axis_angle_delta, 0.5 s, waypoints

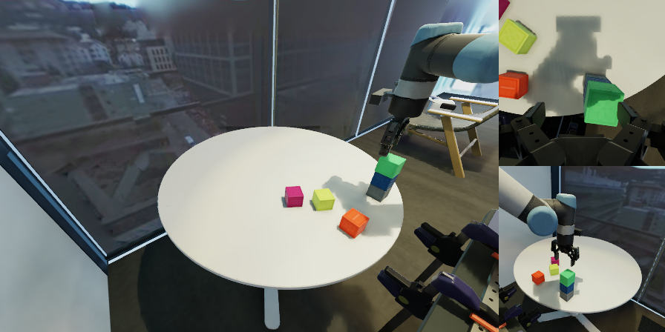R 451 -135 206, -1 1 -100, 14 -99 -1, 85. Camera 275 490 505, 69 -45 -57, -57 -82 -4

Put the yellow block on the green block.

position: 5.7 12.4 -7.0; rotation: 0.00 -0.01 1.00 34.0; gripper: 8.5
